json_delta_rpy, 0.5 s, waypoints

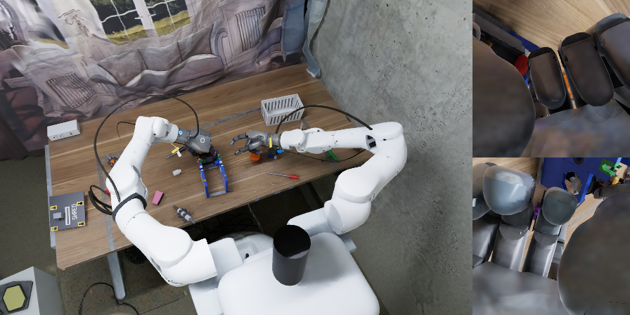R 520 -95 133, -18 86 -47, -83 12 54, 95, tips -64 -112 231, -66 -225 230, -8 -128 156, 13 -124 144, 20 -139 139. L 585 38 112, 45 -4 -89, -10 -99 0, 54, tips -60 142 227, -59 207 227, -16 144 139, 0 148 130, 17 150 127. Camera -195 170 1238, 52 -19 -83, -34 -94 0

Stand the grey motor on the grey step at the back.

{"right": {"position": {"x": 0.2, "y": 0.1, "z": 0.1}}, "left": {"position": {"x": -1.2, "y": -0.3, "z": -2.4}, "rotation": {"roll": 0.1, "pitch": 0.2, "yaw": -0.1}, "grip": 0.11, "thumb": {"thumb_x": -0.1, "thumb_y": -0.3, "thumb_z": 0.0}, "index": {"index_x": 0.3, "index_y": -0.8, "index_z": 0.0}}}
